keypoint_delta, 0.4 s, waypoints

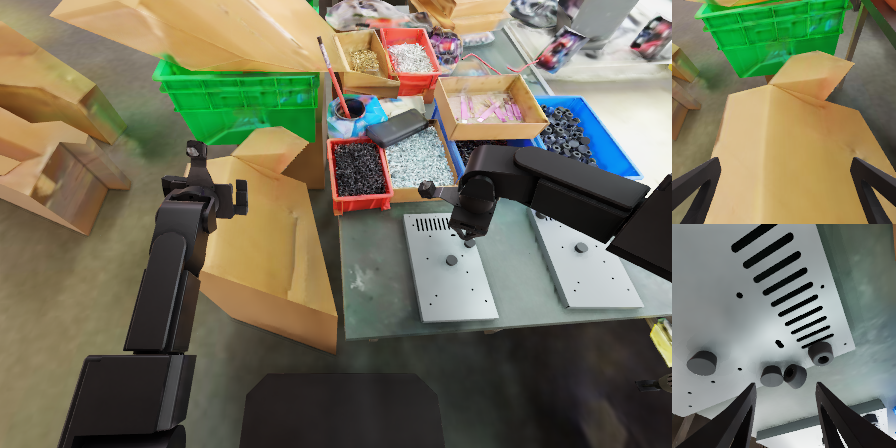R 278 533 314, 21 98 -5, 45 -5 89, 46. L -243 485 383, -9 55 83, 99 12 3, 99. Base. Camera 593, 1 86 52, 100 -1 0

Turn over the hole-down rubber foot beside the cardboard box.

R458512445571483495528485518 L500500500500500500500500500 B500500500
